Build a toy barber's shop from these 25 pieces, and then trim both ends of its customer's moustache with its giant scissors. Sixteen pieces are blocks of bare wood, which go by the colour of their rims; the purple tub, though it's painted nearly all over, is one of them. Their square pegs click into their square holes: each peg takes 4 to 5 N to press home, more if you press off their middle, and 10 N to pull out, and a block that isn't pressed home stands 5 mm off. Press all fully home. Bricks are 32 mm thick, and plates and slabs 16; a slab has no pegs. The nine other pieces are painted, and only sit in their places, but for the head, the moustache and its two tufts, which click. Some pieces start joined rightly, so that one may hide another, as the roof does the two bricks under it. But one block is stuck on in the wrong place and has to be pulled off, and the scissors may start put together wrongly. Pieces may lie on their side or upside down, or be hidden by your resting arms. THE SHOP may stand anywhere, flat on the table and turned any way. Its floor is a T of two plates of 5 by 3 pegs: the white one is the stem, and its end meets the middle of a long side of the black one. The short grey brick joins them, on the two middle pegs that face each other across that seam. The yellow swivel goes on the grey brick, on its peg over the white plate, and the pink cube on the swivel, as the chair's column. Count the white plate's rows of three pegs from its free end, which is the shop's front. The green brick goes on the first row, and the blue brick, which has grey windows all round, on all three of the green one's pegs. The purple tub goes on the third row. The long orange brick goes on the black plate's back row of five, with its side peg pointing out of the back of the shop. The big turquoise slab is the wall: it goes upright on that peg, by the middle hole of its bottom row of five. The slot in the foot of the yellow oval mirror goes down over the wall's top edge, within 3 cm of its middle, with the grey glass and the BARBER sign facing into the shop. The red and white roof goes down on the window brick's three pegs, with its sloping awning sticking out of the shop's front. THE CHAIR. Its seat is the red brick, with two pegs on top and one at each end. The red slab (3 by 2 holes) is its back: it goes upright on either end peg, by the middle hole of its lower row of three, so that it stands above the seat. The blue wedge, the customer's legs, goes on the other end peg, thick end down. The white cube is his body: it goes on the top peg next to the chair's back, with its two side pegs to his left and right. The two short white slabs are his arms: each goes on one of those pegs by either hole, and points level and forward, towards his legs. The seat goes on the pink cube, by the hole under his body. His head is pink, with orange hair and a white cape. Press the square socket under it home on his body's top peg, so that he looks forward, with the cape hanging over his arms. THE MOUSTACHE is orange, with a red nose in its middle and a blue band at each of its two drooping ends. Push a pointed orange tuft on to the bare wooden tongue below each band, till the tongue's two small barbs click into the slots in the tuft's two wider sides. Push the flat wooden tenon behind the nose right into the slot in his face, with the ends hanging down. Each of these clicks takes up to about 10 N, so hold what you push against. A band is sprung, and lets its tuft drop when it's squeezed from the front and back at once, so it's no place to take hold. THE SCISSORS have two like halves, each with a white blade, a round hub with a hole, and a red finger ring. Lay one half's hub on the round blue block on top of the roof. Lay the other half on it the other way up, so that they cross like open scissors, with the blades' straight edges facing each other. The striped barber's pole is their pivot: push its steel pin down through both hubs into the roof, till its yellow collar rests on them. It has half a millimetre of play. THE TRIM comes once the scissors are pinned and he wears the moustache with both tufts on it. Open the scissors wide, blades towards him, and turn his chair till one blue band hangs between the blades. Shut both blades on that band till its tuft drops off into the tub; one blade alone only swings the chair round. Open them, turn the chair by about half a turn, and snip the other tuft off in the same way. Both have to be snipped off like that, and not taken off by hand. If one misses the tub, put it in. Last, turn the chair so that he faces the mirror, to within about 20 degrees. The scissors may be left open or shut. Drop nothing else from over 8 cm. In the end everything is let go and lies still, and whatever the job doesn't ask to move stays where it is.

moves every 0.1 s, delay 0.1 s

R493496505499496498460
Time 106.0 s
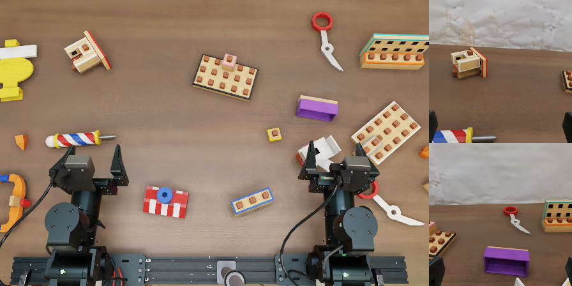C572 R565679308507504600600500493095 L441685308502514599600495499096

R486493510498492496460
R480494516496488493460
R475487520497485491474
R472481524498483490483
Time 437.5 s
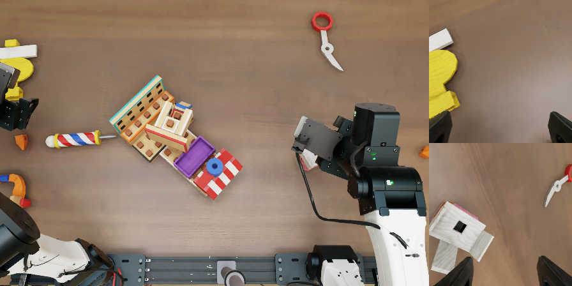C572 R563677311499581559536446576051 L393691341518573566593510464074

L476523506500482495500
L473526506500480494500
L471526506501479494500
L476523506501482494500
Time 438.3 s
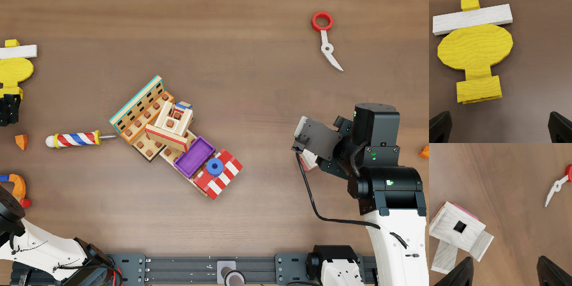C572 R563677311499581559536446576051 L375703346498570571600506496074

L487518504500488496500
L489517505501489496500
L491515504501491496500
L495511505501493497500
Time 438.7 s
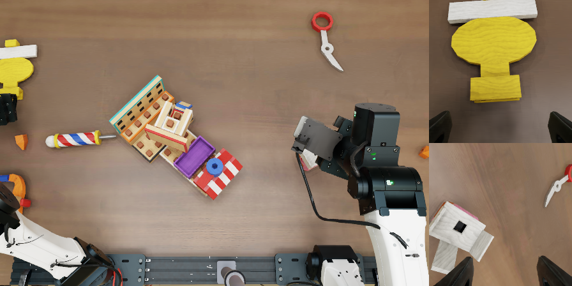C572 R563677311499581559536446576051 L371707347493570571600504506074

L498510506500495498500
L500509508500497498500
L502509509500498498500
L503507511
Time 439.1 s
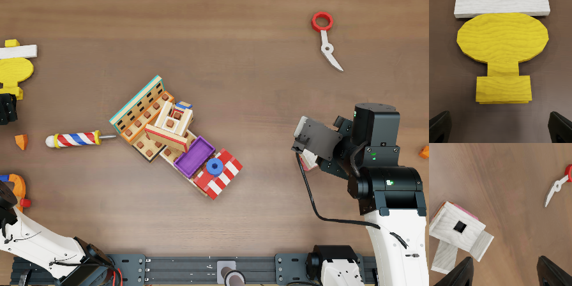C572 R563677311499581559536446576051 L369710348491570570599503510074

L504505510
L504503508
L505502507
L506502506
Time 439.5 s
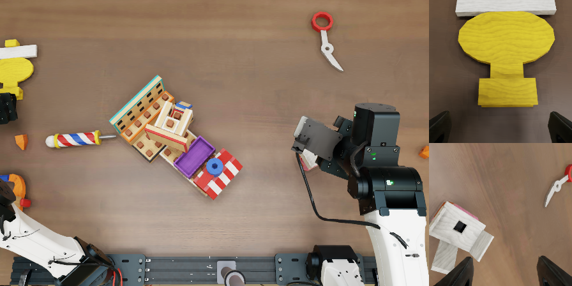C572 R563677311499581559536446576051 L368711349490570570599503510074

L506502506
L506502506
L506502506
L506502506
L506502506
L506503505
L507503505
L506503504
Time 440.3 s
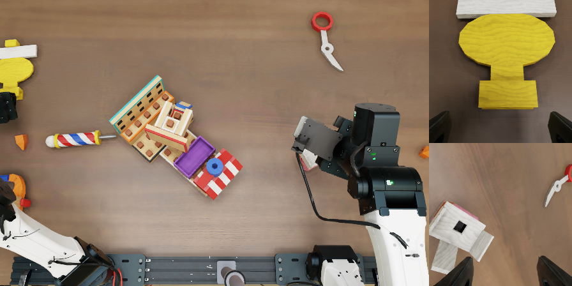C572 R563677311499581559536446576051 L368711349490570571599503511074

L504502503
L504502503
L504502503
L504502503
L504502503
L504502503
L503502502
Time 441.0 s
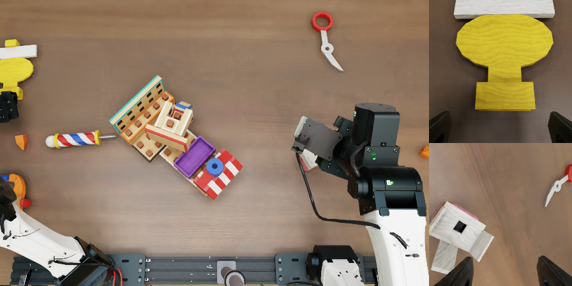C572 R563677311499581559536446576051 L369711350490570571599502511074

L502502501
hold
hold
hold
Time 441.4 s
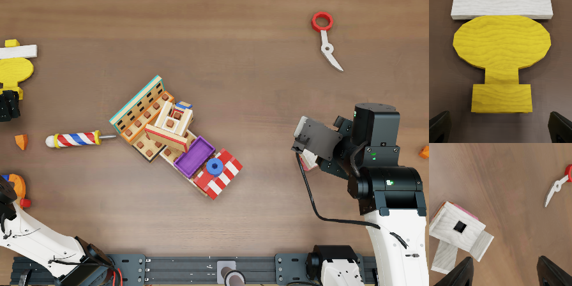C572 R563677311499581559536446576051 L369712351491570571599502511074

L499507506500499500517
L498511511500499500517
L498511511500499500509
L498509511
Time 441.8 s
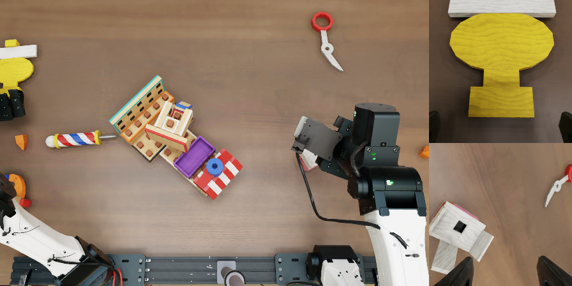C572 R563677311499581559536446576051 L369714352491570570599502512090

L496504511
L496503512
L497504510
L498504507
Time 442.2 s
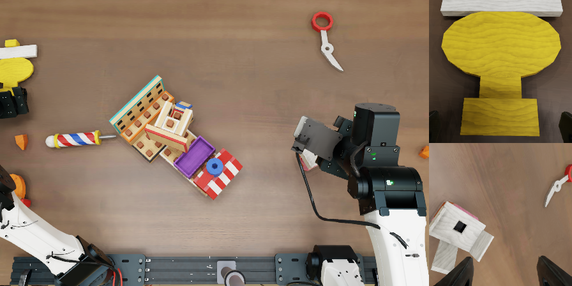C572 R563677311499581559536446576051 L369718355490571570599501512091

L498503507
L497503507501500500500
L497503508
L498502506
